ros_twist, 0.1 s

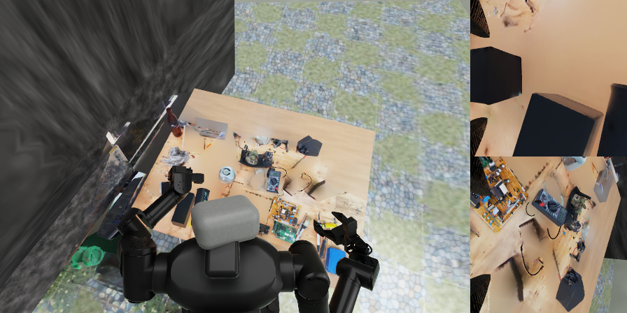R 268 -443 175, 75 30 -58, 37 -93 0, 92. L 453 316 75, 3 38 -92, -100 -3 -4, 92. Camera -46 -32 1394, 46 0 -89, -1 -100 0

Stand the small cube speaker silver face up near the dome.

right_twist: {linear: {x: 0.000, y: 0.000, z: 0.000}, angular: {x: 0.00, y: 0.00, z: 0.00}}
right_gripper: {position: 0.092}
left_twist: {linear: {x: -0.063, y: 0.029, z: 0.124}, angular: {x: -0.82, y: 0.04, z: -0.20}}
left_gripper: {position: 0.092}
